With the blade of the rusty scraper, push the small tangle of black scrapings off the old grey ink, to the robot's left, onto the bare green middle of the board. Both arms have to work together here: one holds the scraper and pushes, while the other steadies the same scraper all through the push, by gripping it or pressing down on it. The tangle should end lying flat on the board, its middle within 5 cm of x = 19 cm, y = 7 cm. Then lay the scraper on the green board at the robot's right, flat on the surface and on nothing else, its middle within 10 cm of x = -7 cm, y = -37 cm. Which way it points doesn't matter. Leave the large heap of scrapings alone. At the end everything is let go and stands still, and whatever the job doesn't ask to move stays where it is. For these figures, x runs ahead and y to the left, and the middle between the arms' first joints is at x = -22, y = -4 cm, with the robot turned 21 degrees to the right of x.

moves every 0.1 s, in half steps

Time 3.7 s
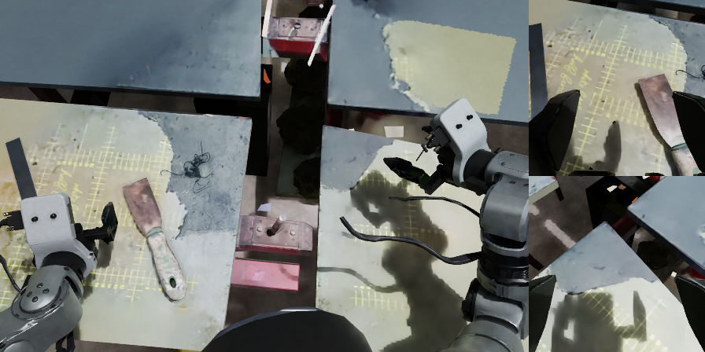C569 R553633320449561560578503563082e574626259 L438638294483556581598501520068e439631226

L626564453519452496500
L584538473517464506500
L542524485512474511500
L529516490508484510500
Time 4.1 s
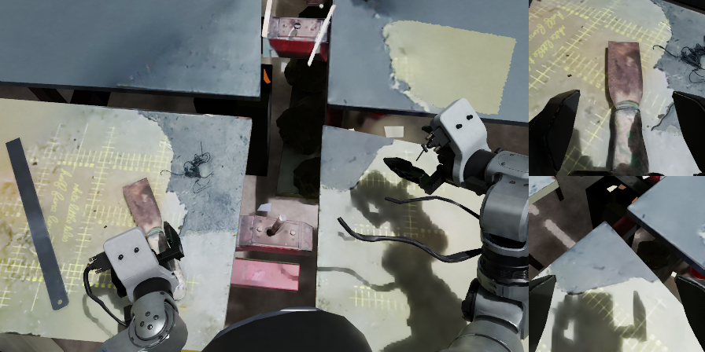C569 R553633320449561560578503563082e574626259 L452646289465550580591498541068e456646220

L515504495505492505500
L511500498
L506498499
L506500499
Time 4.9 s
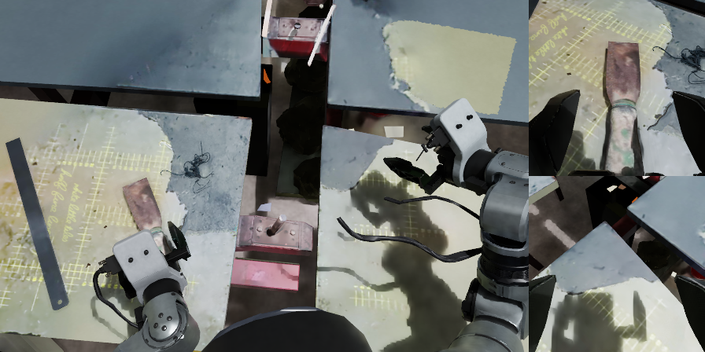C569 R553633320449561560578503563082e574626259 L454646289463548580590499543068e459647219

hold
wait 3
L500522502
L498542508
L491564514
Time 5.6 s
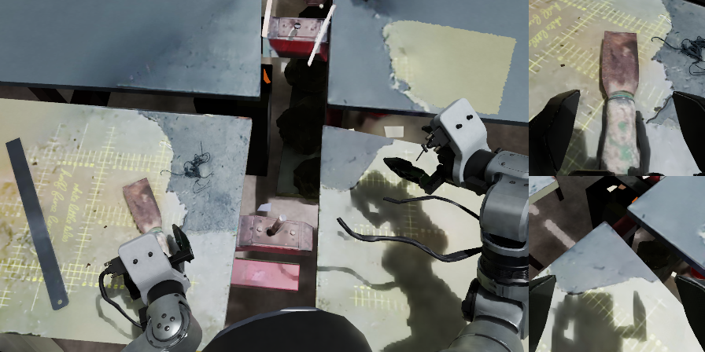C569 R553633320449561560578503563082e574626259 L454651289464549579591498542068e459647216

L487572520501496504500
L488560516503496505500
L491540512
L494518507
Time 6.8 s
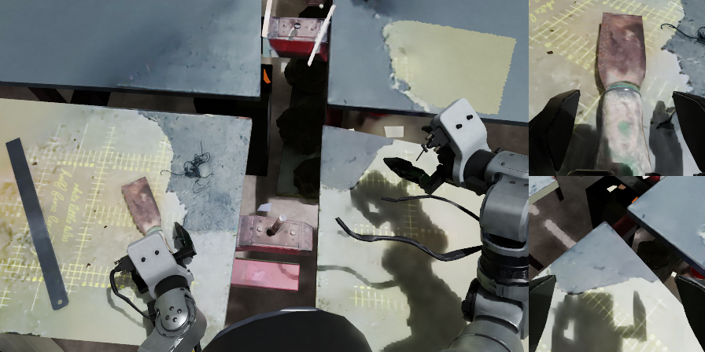C569 R553633320449561560578503563082e574626259 L453660292462546580590497544068e460647212

L495514497
L495514497
L497512497
L497512497
L495512497495500503460
L495512497495500503460
L497512497495500503460
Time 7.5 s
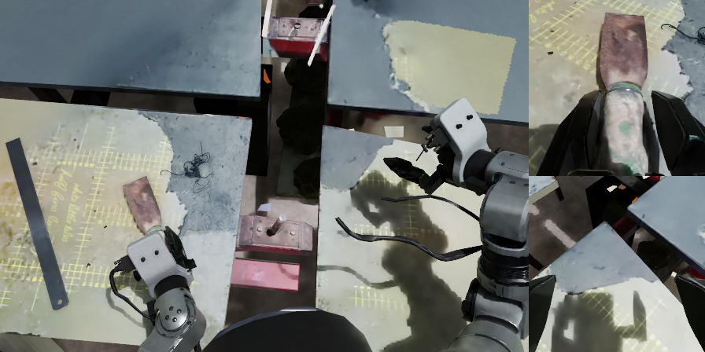C569 R553633320449561560578503563082e574626259 L453660292462546580590497544036e460647212

L497514497494500501464
L499514498494500501471
L499514498494500501471
L499514498496500501471
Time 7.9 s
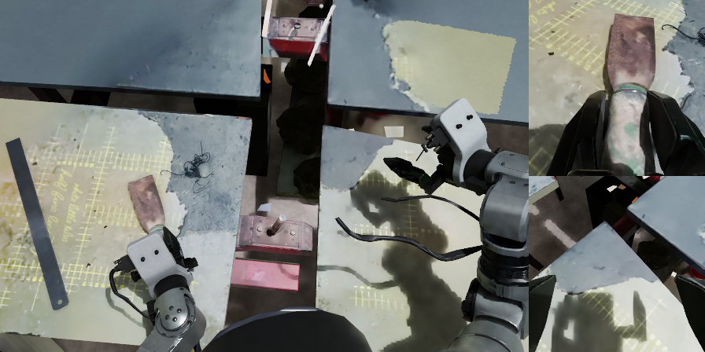C569 R553633320449561560578503563082e574626259 L453659292461545580590498544030e459646212

L499494496496508501490
L501474494496518501490
L505472487496542501490
L509470486500562500472
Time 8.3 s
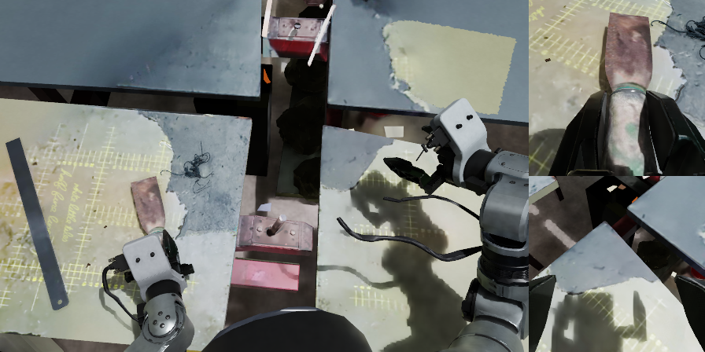C569 R553633320449561560578503563082e574626259 L453658291470548582594500534028e456645212

L512482482502574499473
L516484485503576497473
L515482489507576496490
L507484489507574497490
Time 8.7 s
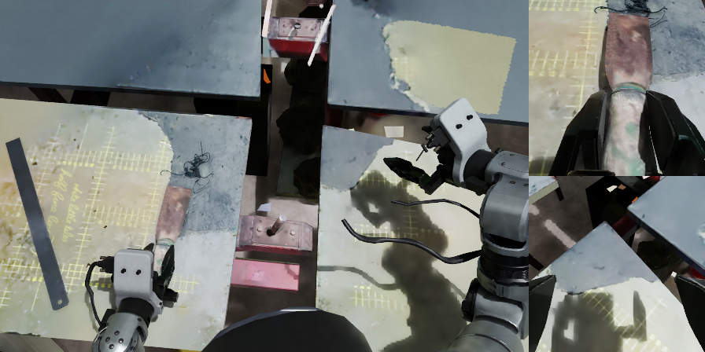C569 R553633320449561560578503563082e574626259 L457658286512550586599498488028e443633203

L503484488508574500490
L501486488508576502490
L499488485506574501490
L500492484505574503490
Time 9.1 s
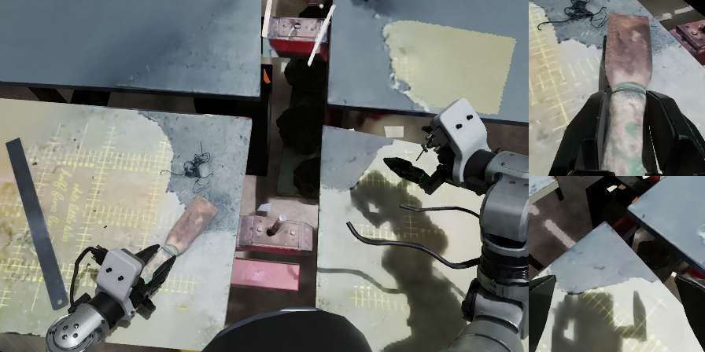C569 R553633320449561560578503563082e574626259 L460656283550547572583497444028e436625204

L500510484503562503490
L497528485503550503490
L494534490501530502490
L491530494501516504490
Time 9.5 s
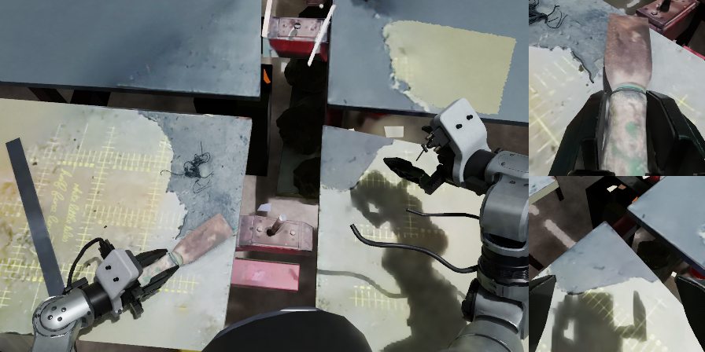C569 R553633320449561560578503563082e574626259 L462659281572545553560498420028e435627211

L488516497499504504490
L488514497
L488512499495496503490
L487512501497496503490
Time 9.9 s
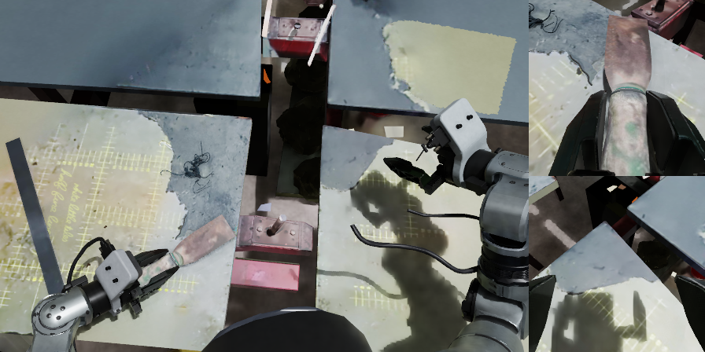C569 R553633320449561560578503563082e574626259 L462659281574544551557500418028e435627212

L487512501497496503490
L487512501497496503490
L487512501495494503490
L485512501495494503490
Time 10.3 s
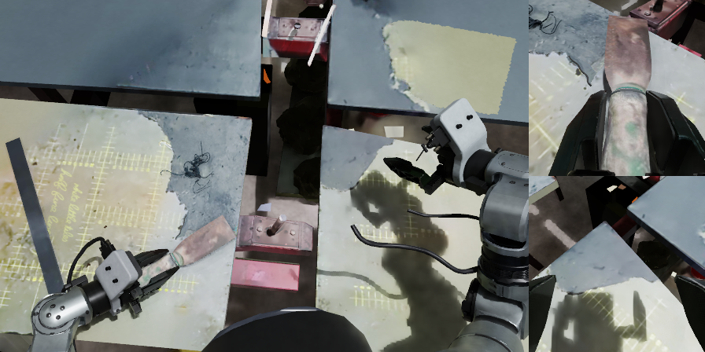C569 R553633320449561560578503563082e574626259 L462659281574544550556500417028e435627212

L485512501495494503490
L487510501495494503490
L487510501495494503490
L487510501495494503490
L485512501495494503490
L485512501495494503540
L485512501495494503540
L488510499495494503535
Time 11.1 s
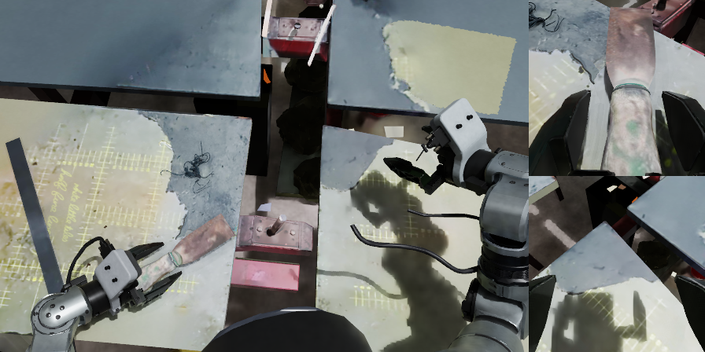C569 R553633320449561560578504563082e574626259 L461659281574544551557500418052e435627212

L490510498495496503515
L490510498495496503500
L490510498495496503500
L490510498496496501500
L490510498496496501500
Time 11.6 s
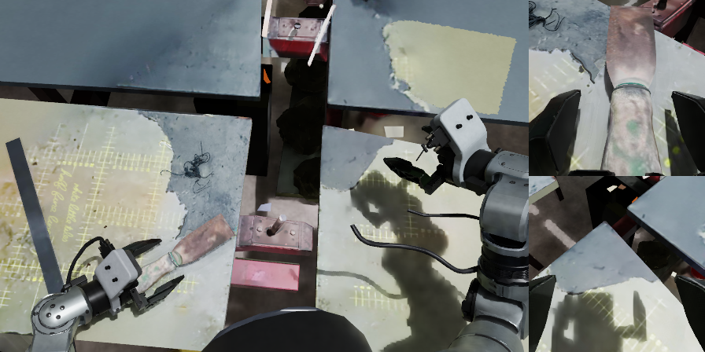C569 R553633320449561560578504563082e574626259 L461660281573545551557500418067e435627212

L487488495
L483466492496496501500
L473430483
L462392487
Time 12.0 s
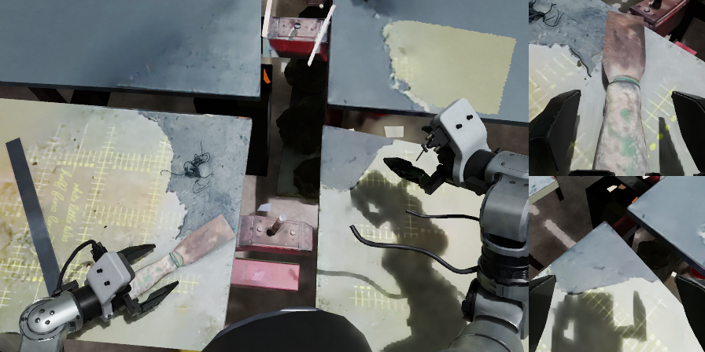C569 R553633320449561560578504563082e574626259 L459655278572548550558497419067e434623209

L437418471509498498500
L418454456512498494500
L410482456514496495500
L415488462513496497500
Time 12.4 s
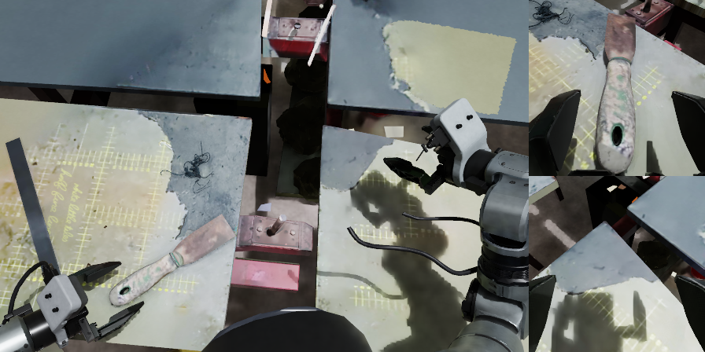C569 R553633320449561560578504563082e574626259 L448650269574544550558496418067e433619204

L436488475510498500500
L453492481506498501500
L471490493506498501500
L481488502506496501500
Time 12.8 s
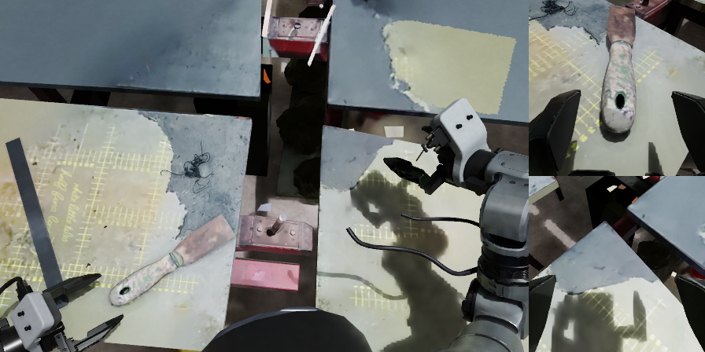C569 R553633320449561560578504563082e574626259 L442650266575542551557497418067e433620204

L486488505506496501500
L488488506503496503500
L489488504
L489488504
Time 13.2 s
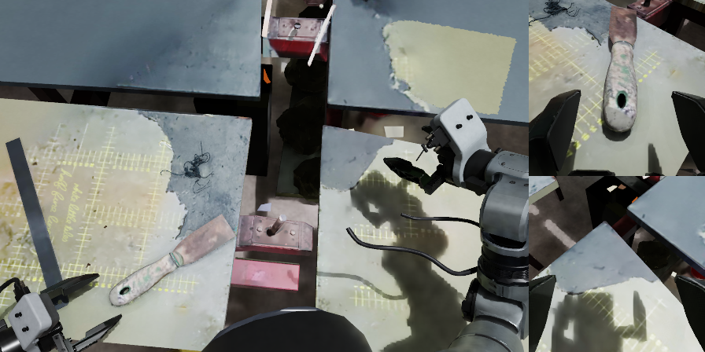C569 R553633320449561560578504563082e574626259 L442650266575542552558497419067e433620204

L491490504
L495496503
L496498501
hold
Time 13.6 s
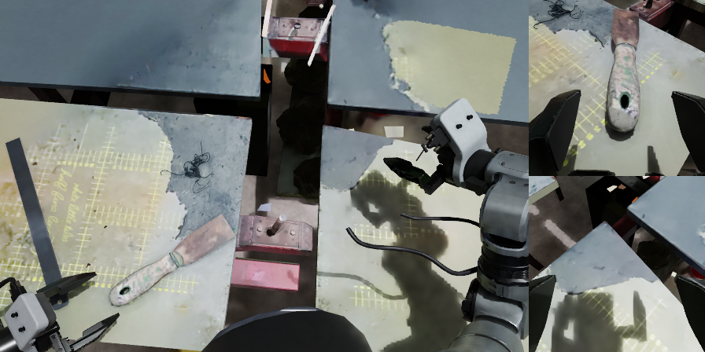C569 R553633320449561560578504563082e574626259 L441649266574542552558498419067e433619204

hold
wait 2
L505510503
L511522507500502500500
L523542514
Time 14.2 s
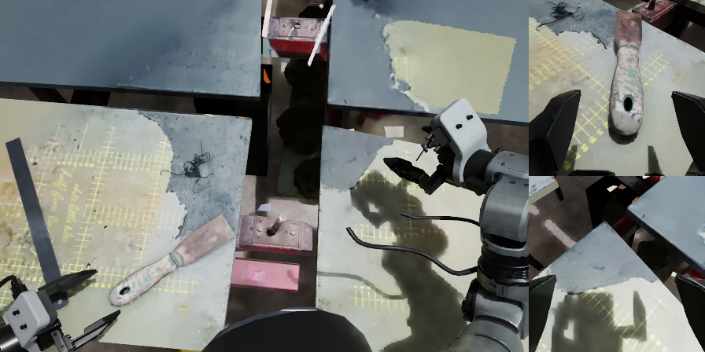C569 R553633320449561560578504563082e574626259 L441650267574541553559499419067e434621205

L530560513498506501500
L532562512498506501500
L530560511498506501500
L523546505498506501500e503512515
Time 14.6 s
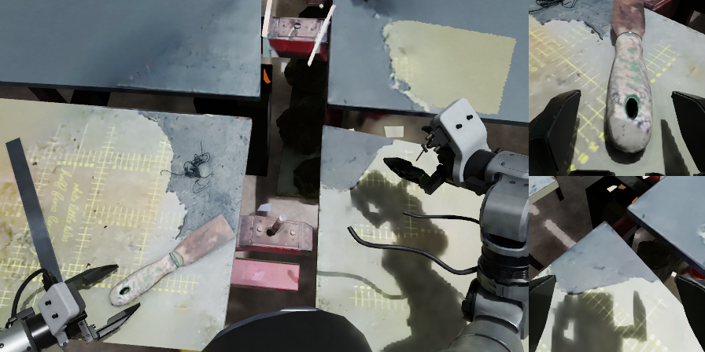C569 R553633320449561560578504563082e574626259 L445657270575541552557499418067e435626208

L518534502e499504512
L511520498
L510508500
L508504500
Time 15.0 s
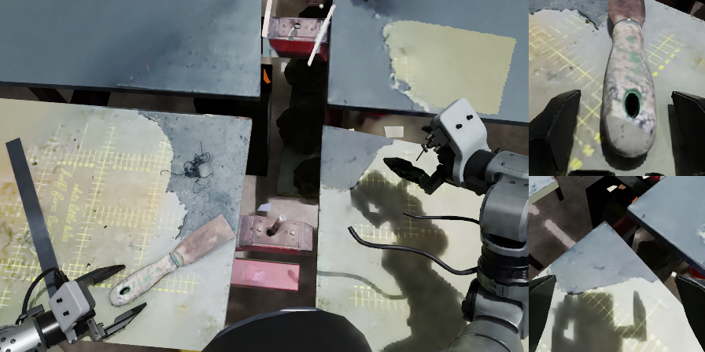C569 R553633320449561560578504563082e574626259 L447661270575543550556499417067e435626209

L506502499
L506502499
L506502499
L506502499
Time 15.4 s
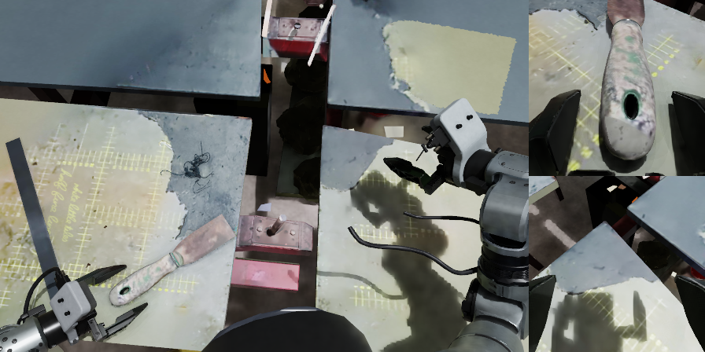C569 R553633320449561560578504563082e574626259 L447662270575542550556499417067e435626209

hold
hold
hold
R500500500500500500478 L502498500500500500460
R500500500500500500478 L500498500500500500460
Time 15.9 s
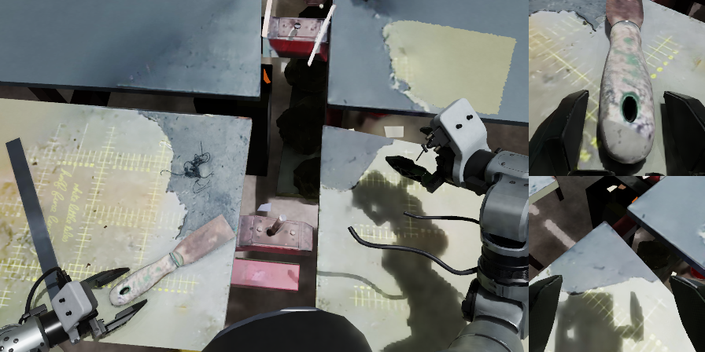C569 R553633320449561560578504563067e574626259 L448662271576542550556499417046e435626209

R500500500500500500487 L500500500500500500460
L498502500498500500464
L498500500498500500464
L498500500498500500464
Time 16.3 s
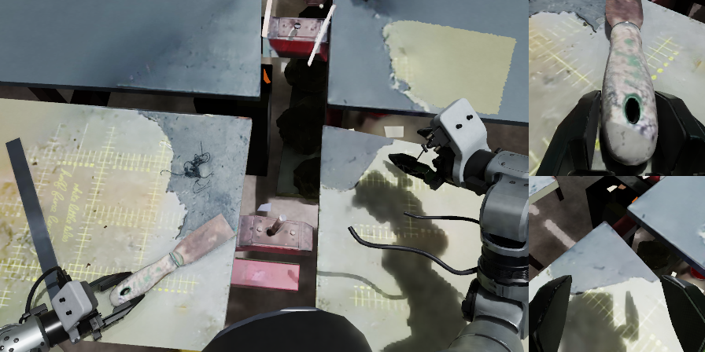C569 R553633320449561560578504563060e574626259 L448661271576542550556499417037e435626209

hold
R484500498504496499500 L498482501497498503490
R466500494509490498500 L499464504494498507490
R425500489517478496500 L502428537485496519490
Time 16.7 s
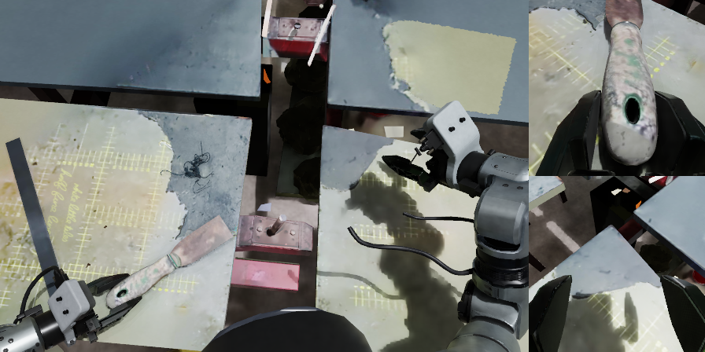C569 R549633320447560560576502565060e572628259 L447659271574547549556497417037e433622210

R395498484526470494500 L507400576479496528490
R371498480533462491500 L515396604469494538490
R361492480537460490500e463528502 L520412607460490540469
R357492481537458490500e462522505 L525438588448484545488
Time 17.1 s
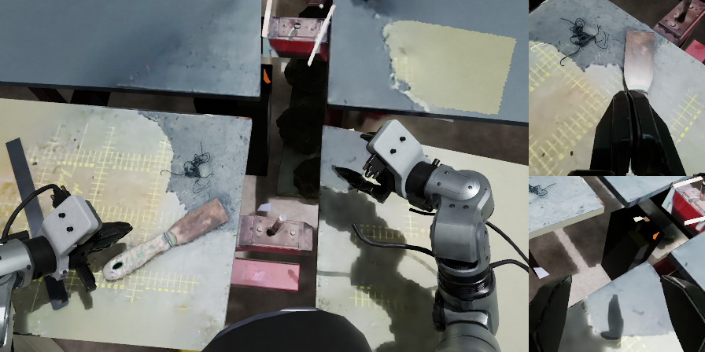C569 R529634317437552558561487578060e566633259 L451636291561566543557501418000e428610223

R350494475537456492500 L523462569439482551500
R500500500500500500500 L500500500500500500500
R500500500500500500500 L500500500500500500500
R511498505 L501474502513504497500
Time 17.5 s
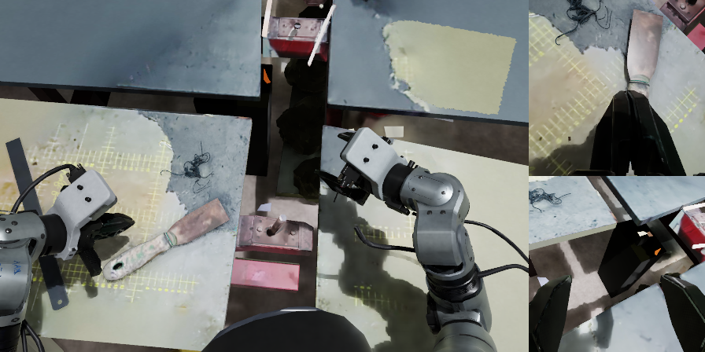C569 R522634316435550557556481581060e564634259 L453635294555576535558495419000e429607232

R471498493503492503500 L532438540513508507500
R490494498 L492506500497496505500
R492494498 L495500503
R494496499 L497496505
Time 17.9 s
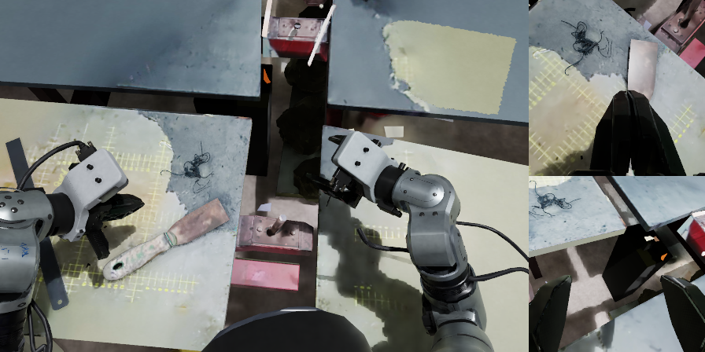C569 R520634315433549556554481582060e563635259 L455632296554577534557497418000e430605237

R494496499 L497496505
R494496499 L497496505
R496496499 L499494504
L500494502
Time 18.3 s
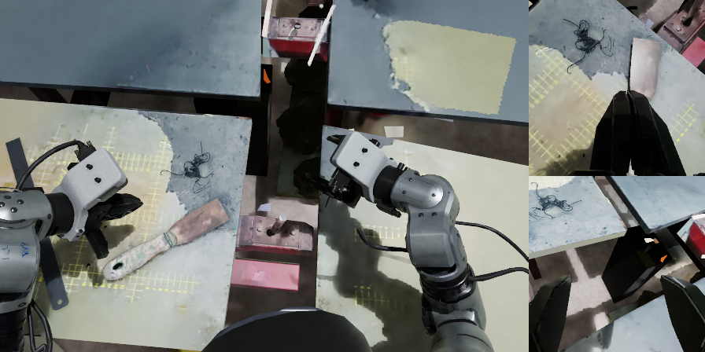C569 R519634315433549556553480582060e563635259 L455632296553577535557498418000e430605237

L501496502
hold
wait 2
L494506492503502497540
L486514482506502491540
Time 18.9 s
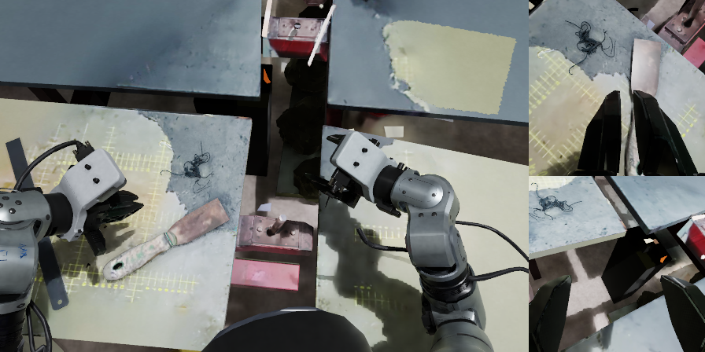C569 R519633315433549556553480582060e563635259 L454632296554576536557498418019e430606235

L464532459513504480540
L454540442521506470539
L445538436529508466526
L443526444537508464512
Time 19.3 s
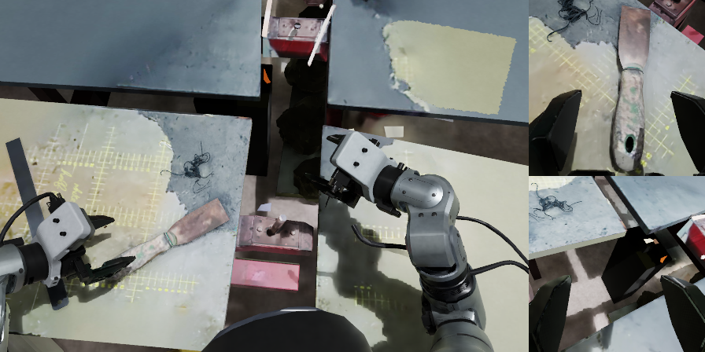C569 R519633315433549556553480582060e563635259 L445644284566564539555494417066e428611222

L447518453534508469500
L453520456529506474500
L465516467519504482500
L473516473511502488500
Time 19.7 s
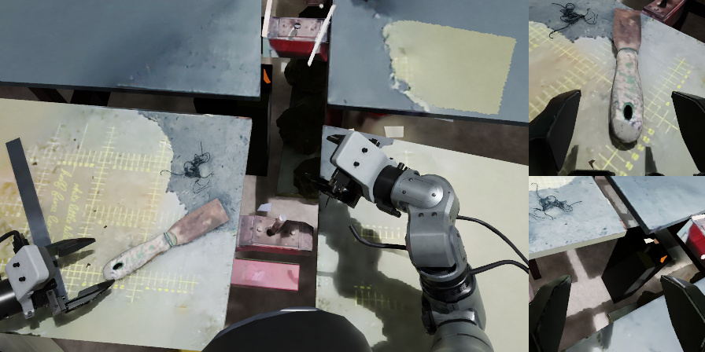C569 R519633315433549556553480582060e563635259 L438647278576547546552499415067e430618218

L486508482503500495500e500498500
L494502490e498492500
L499502494
L501502496
